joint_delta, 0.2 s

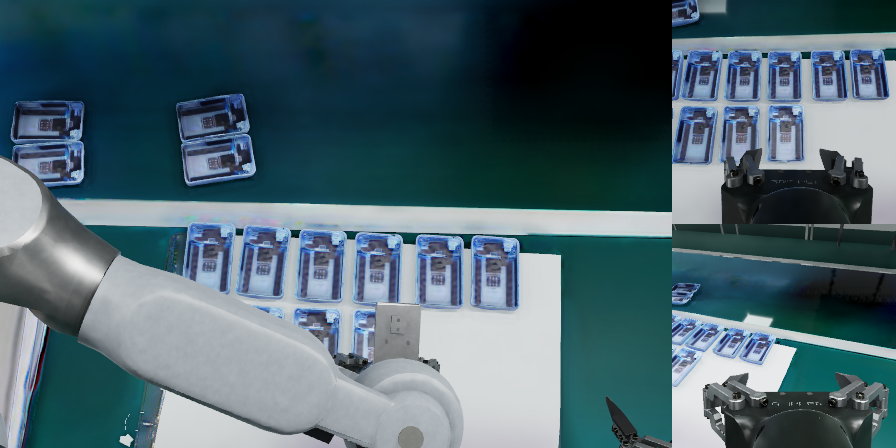R joints -121 72 70 134 19 -32 -38, 295 -339 180, 77 23 -60, 28 -96 -1, 102. L joints -13 -77 80 -115 -147 -20 -81, 323 -55 114, 34 -1 -94, -3 -100 0, 70. Camera 154 -5 1020, 35 1 -94, 3 -100 0

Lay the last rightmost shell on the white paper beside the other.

L482504501479492494497501
